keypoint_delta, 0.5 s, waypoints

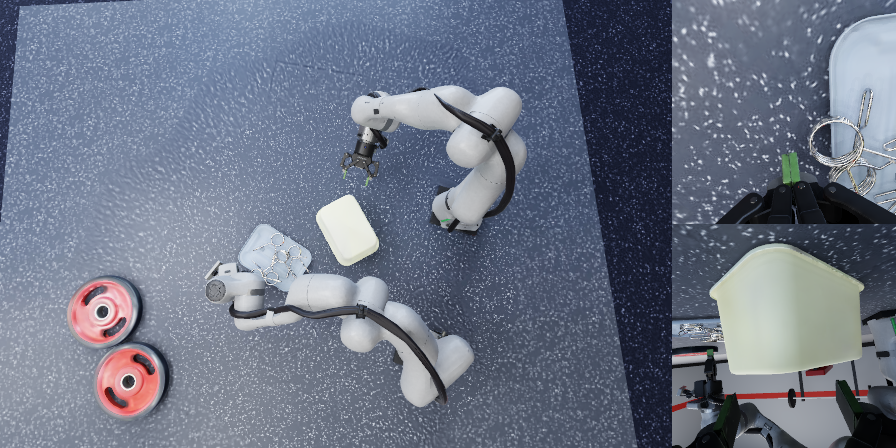R 73 1280 350, -27 45 -85, 96 1 -29, 87. L -371 1366 -62, 0 100 0, 54 0 84, 1. Camera 1445, 0 99 14, 100 0 0

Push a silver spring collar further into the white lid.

R500500500504500499496500501 L501523501497499496502499503
